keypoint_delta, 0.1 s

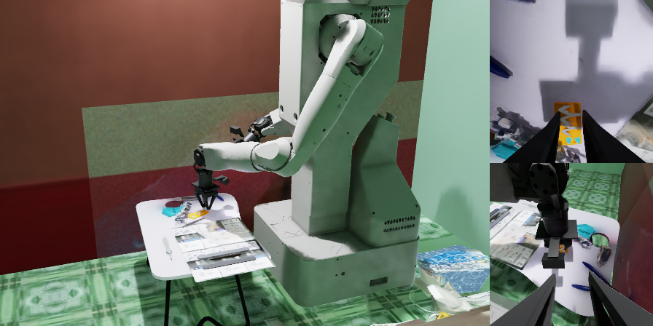R -62 746 2083, -66 50 -55, -64 0 77, 40. L -152 897 1962, 1 100 0, 65 0 -76, 27. Camera 926, 0 34 94, 100 0 0

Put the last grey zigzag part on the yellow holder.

R502500497503501498498501505 L498502501495501504503501496
